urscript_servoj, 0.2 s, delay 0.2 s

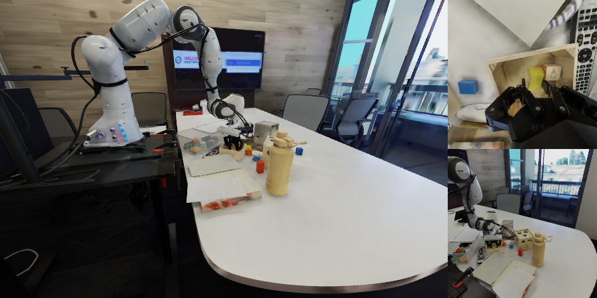R joints 4 54 2 -112 1 165 -35, 549 68 16, -4 3 -100, -62 78 5, 44. Camera 199 -831 448, 28 88 -39, 95 -31 0
servoj([0.0765, 0.9507, 0.0292, -1.9573, 0.0131, 2.8761, -0.6142])
rq_move(128)

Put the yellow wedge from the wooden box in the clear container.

servoj([0.0765, 0.9464, 0.0300, -1.9591, 0.0131, 2.8761, -0.6143])
rq_move(129)
